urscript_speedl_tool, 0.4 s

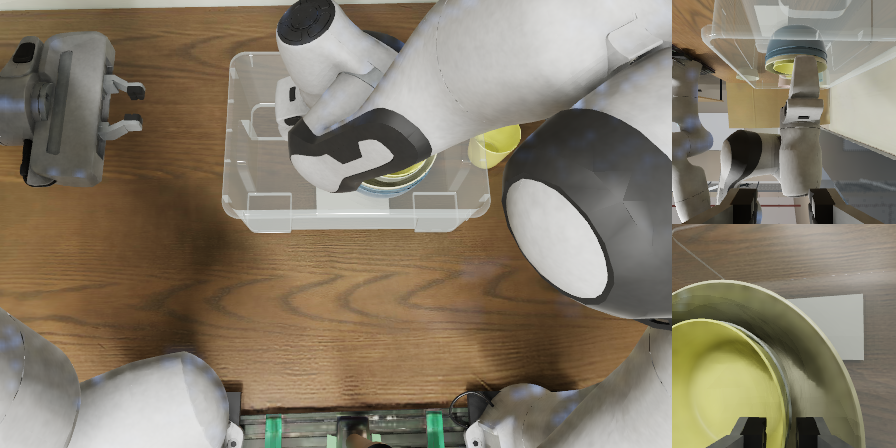R 41 781 407, 24 97 1, -97 24 -1, 16. L -243 618 360, 100 0 3, -3 0 100, 29. Camera 891, 1 95 32, 100 -1 0

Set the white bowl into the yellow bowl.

speedl(in_tool([0.011, -0.046, -0.108, 0.00, 0.05, 0.17]), a=5) # right
rq_move(195) # right
speedl(in_tool([0.000, 0.000, 0.000, 0.00, 0.00, 0.00]), a=5) # left
rq_move(157) # left
